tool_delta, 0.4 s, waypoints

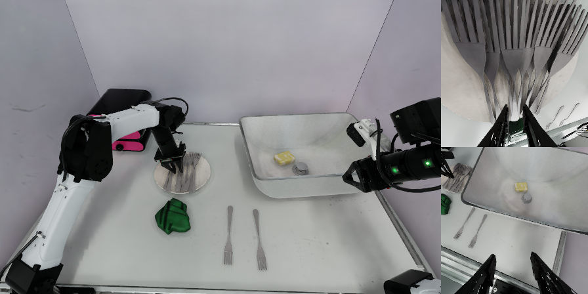R 328 415 377, -21 82 54, 94 1 35, 50. L -143 633 590, 23 97 -10, 97 -23 1, 20. Camera 677, 1 66 75, 100 -2 0

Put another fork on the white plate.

R500500500500500500501 L486518469501500520502
